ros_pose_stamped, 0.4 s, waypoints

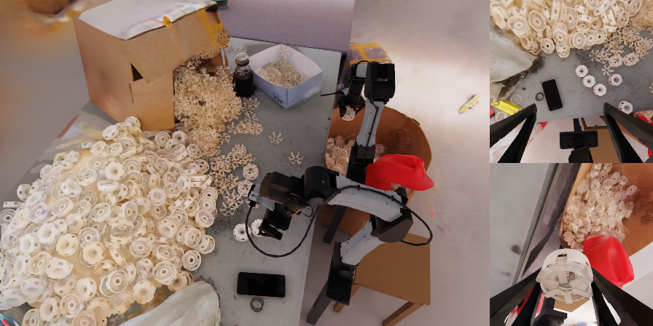R 87 -541 36, -1 3 -100, -85 -52 -1, 65. L 274 269 297, 44 -3 -90, -3 -100 2, 98. Camera 187 743 1162, 19 -59 -79, -95 -31 0
right_pose: {position: {x: 0.0868, y: -0.5414, z: 0.0361}, orientation: {x: -0.873, y: 0.487, z: 0.012, w: 0.012}}
right_gripper: {position: 0.0649}
left_pose: {position: {x: 0.2739, y: 0.2695, z: 0.2973}, orientation: {x: 0.973, y: -0.011, z: 0.229, w: 0.011}}
left_gripper: {position: 0.0982}

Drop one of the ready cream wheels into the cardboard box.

right_pose: {position: {x: 0.0246, y: -0.6152, z: -0.0001}, orientation: {x: -0.800, y: 0.599, z: 0.005, w: 0.003}}
right_gripper: {position: 0.0491}
